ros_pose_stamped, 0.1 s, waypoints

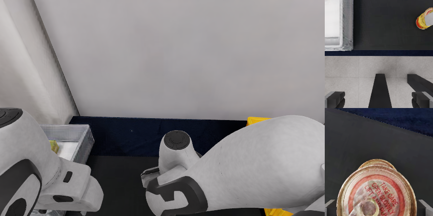R 530 8 99, 15 6 -99, 32 -95 -1, 73. L 331 251 308, 0 1 -100, 0 -100 -1, 78. Camera 149 10 762, 77 4 -64, 4 -100 -1
right_pose: {position: {x: 0.5302, y: 0.0079, z: 0.0989}, orientation: {x: -0.983, y: -0.164, z: -0.081, w: 0.018}}
right_gripper: {position: 0.0728}
left_pose: {position: {x: 0.3307, y: 0.2514, z: 0.3083}, orientation: {x: -1.000, y: 0.001, z: -0.001, w: 0.007}}
left_gripper: {position: 0.0778}

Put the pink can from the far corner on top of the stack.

right_pose: {position: {x: 0.5425, y: 0.0146, z: 0.0833}, orientation: {x: -0.982, y: -0.163, z: -0.089, w: 0.023}}
right_gripper: {position: 0.0687}
